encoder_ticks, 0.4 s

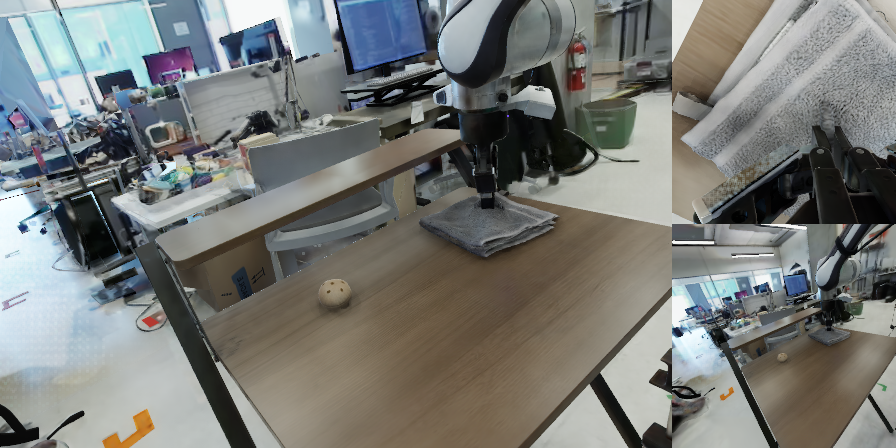R joints -13 61 4 -75 -6 136 -41, 718 -124 46, 0 0 -100, -56 83 0, 9. Camera 272 436 358, 80 -45 -40, -56 -81 -20
1897,2744,2098,1194,1983,3598,1580,9

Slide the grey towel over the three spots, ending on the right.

1920,2671,2097,1048,1977,3672,1616,0
